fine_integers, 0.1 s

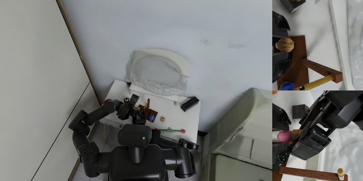R 426 -17 40, 98 7 -19, 7 -100 -1, 28. L 426 -15 76, 50 -35 -79, -57 -82 0, 31. Camera -157 -5 1175, 57 0 -82, -3 -100 -2
42601,-1736,4037,-23802,-773,-19722,2755,42617,-1537,7632,26707,-8380,9154,3149

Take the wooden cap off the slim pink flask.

42411,-1522,4045,-23828,-842,-19596,0,42712,-1517,8296,26901,-8021,9186,0
